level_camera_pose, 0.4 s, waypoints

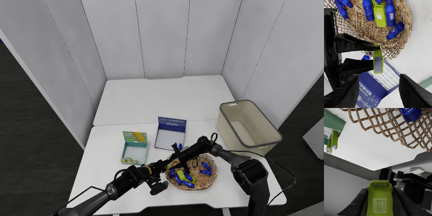R 20 835 381, -79 59 -20, 43 28 -86, 28. L -28 770 336, 41 77 48, -80 56 -22, 48. Camera 994, -2 72 69, 100 3 0
R505709345421559480543528414028 L493692334541577548420556478048

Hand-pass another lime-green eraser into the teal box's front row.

R504707345420557479543530415000 L494692334542577548421557478048
